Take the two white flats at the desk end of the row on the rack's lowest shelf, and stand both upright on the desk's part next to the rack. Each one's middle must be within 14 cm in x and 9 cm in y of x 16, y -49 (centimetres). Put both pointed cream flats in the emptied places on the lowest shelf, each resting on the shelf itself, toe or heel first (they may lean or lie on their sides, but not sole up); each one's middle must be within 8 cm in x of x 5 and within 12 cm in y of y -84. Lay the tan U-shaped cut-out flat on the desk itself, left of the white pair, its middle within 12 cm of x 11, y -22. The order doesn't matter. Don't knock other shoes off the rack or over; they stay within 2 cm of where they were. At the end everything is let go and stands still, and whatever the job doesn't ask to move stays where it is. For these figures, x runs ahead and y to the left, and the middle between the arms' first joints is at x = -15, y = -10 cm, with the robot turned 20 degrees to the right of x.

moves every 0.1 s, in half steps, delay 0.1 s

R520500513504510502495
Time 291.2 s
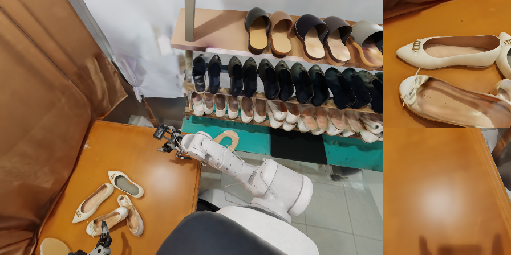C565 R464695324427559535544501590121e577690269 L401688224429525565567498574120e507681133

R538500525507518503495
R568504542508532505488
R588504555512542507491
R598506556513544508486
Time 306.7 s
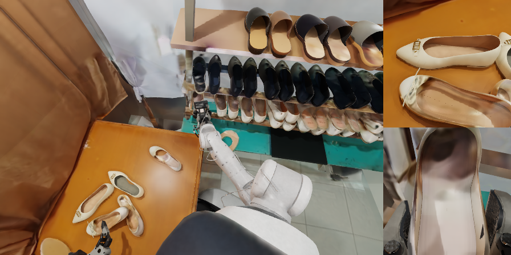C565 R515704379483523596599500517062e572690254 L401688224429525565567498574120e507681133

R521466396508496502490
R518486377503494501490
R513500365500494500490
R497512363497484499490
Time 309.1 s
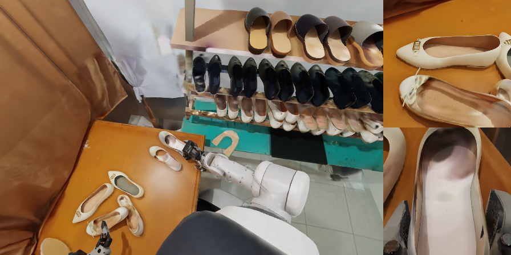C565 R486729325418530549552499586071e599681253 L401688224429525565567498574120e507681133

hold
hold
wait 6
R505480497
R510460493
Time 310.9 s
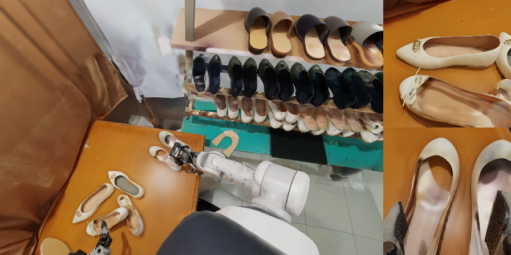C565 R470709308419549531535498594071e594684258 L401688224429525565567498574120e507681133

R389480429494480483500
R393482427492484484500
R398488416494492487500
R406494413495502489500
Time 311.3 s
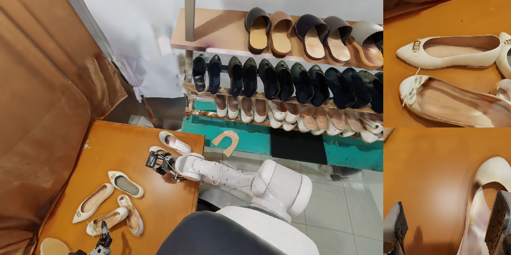C565 R450707294423561521526498597071e573690262 L401688224429525565567498574120e507681133

R415506398493510490500
R418508396496516493500
R431510402496516493500
R443510413497516495500
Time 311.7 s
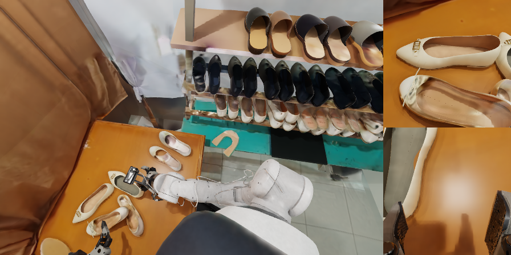C565 R435710275431566528537499593071e555691254 L401688224429525565567498574120e507681133

R457508437498512497500
R468508451498506497500e462490493
R483504478e479496509
R492500491
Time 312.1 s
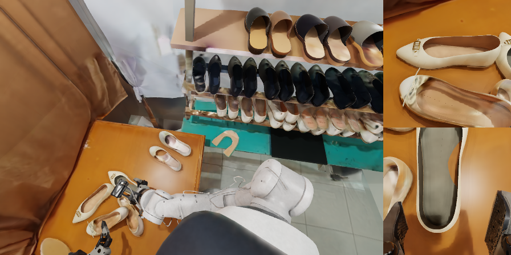C565 R428711266434568531542500591071e547689248 L401688224429525565567498574120e507681133

hold
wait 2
R496514501504502509500
R491524501509502518500
R490552499511502521500
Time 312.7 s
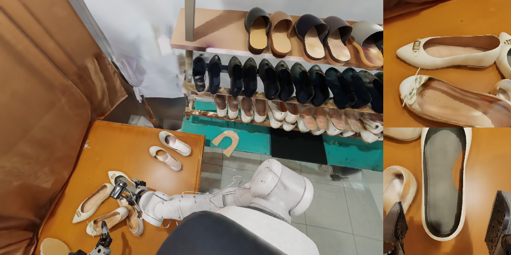C565 R426712266429562534544500590071e548689249 L401688224429525565567498574120e507681133

R486566500514502525500
R489576502508500512500e510504512
R492576503e494502516
R488552510
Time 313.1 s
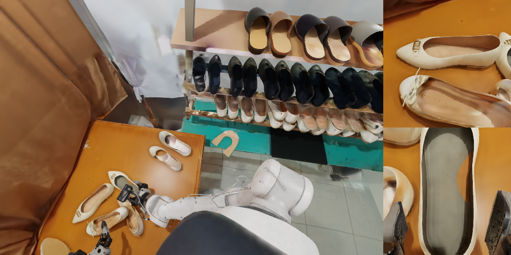C565 R424723266423552538544500590071e551690249 L401688224429525565567498574120e507681133

R488542508
R488524508
R490512507
R493500504501502502460
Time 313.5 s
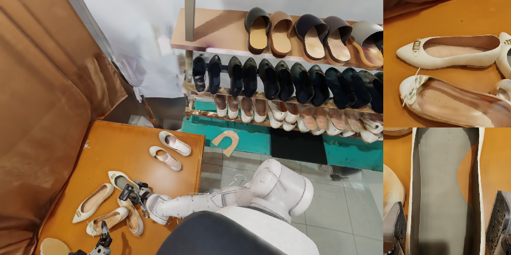C565 R422731268423552538544499590071e549690250 L401688224429525565567498574120e507681133

R497500502501502502460
R498500501500500500460e499500510
R499500503500500500460e499502510
R499498503500500500460
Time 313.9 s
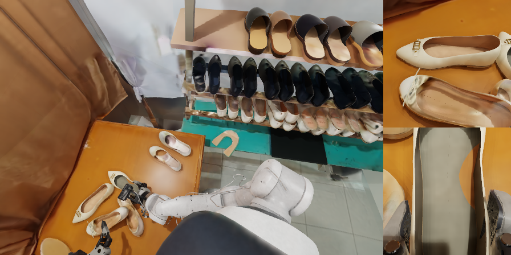C565 R421731268423551538544499590061e548690251 L401688224429525565567498574120e507681133

R500498500500500500460
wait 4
R501482502499500503490
R502466503502500506490
R507436510504500509490
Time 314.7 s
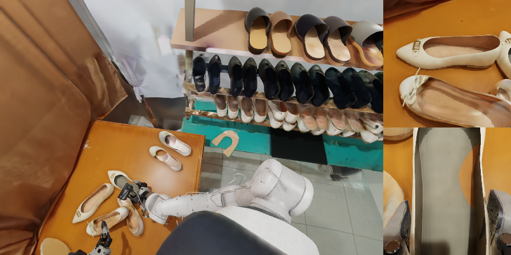C565 R421728268423550538544500590061e550690252 L401688224429525565567498574120e507681133

R511418514507500510490
R543420544507504510490
R574432566504508507490
R595448584503510505490
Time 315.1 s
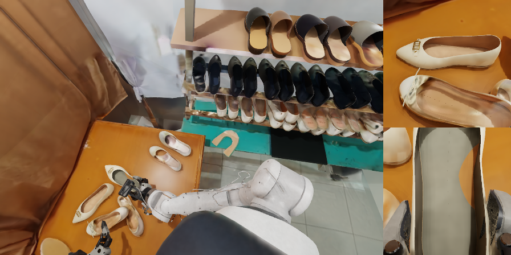C565 R430713276421545542547499588061e558691255 L401688224429525565567498574120e507681133

R597450587503512505490
R603462586502518503490
R607470583502522503490
R612480580502528503490
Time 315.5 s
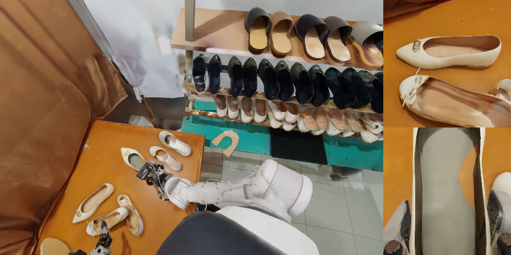C565 R450705293425542552557500582061e575690259 L401688224429525565567498574120e507681133

R614488581502534503490
R617492577503536501490
R618494579503536501490
R618492576503540501490e545476430
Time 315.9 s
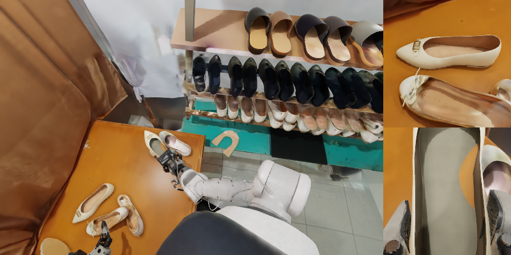C565 R473703309440540569576500565061e588687255 L401688224429525565567498574120e507681133

R620496575503542501490e529476409
R623500573500548500490
R626500573500552500490
R621496572500550500490e479486428
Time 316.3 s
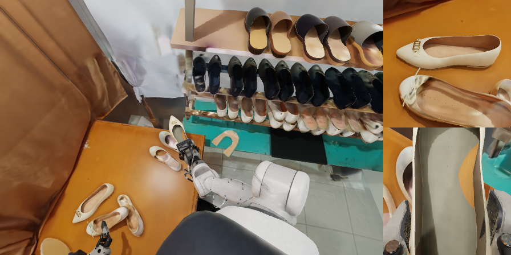C565 R498702324466539585593500537061e592683242 L401688224429525565567498574120e507681133

R617498574500548500490e460490424
R594502589500540500490
R566502602502530499490
R531502614503516501490e430532529
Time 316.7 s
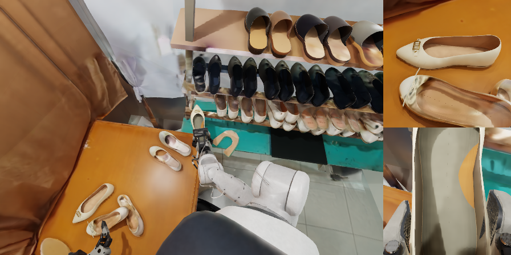C565 R517703341491540591599499510061e585684236 L401688224429525565567498574120e507681133

R509502616503508501490e428532540
R504504602501506502490
R501500590
R501498568
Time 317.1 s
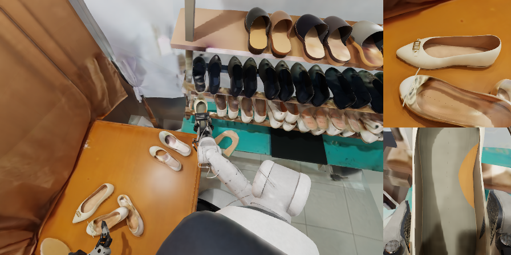C565 R517704361493539592600500508061e575689244 L401688224429525565567498574120e507681133

R500498552e469510530
R499498527e476506511
R501498509
hold
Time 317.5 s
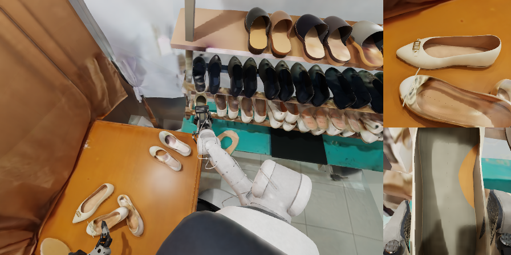C565 R517704368493539592600500507061e572690249 L401688224429525565567498574120e507681133

hold
R497502514
R493506526
R487510542498500501490
R483512554
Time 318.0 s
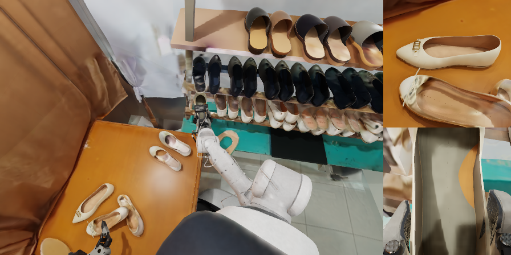C565 R516706372493540591600500507061e569691253 L401688224429525565567498574120e507681133

R482512557497498499490
R481510555
R484508549497500499490
R485508543496500501490
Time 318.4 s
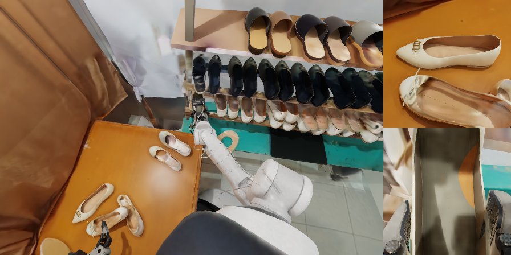C565 R513709382493542590600499508061e565692261 L401688224429525565567498574120e507681133

R489510531493500500490
R494510520493500500490
R497508509
R498508504497500499490
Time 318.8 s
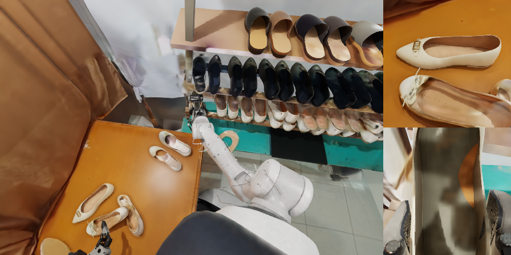C565 R511711386493546589600500508061e562691266 L401688224429525565567498574120e507681133

R498504501
hold
hold
hold
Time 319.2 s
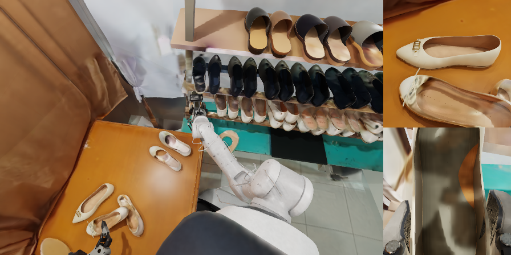C565 R511712386493546588600500508061e562691267 L401688224429525565567498574120e507681133

R498502501498498501514
R498502501500498500509
R500502500500500500507
hold
